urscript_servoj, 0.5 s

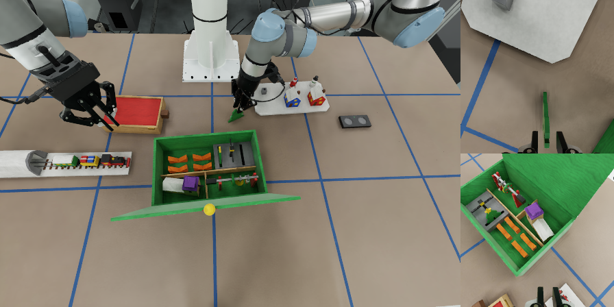R joints 51 -71 116 -80 120 13, 504 -259 252, 22 26 -94, 76 -65 0, 15. L joints -20 -117 -107 -103 -100 -195, 325 96 75, 10 -19 -98, 89 45 0, 26. Camera 804 7 707, -41 7 -91, 6 100 5
servoj([0.8838, -1.2417, 2.0311, -1.3895, 2.0901, 0.2190]) # right
rq_move(211) # right
servoj([-0.3508, -2.0400, -1.8714, -1.7922, -1.7519, -3.4062]) # left
rq_move(180) # left

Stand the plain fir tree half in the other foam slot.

rq_move(210) # right
servoj([-0.3489, -2.0439, -1.8489, -1.8110, -1.7503, -3.4076]) # left
rq_move(179) # left
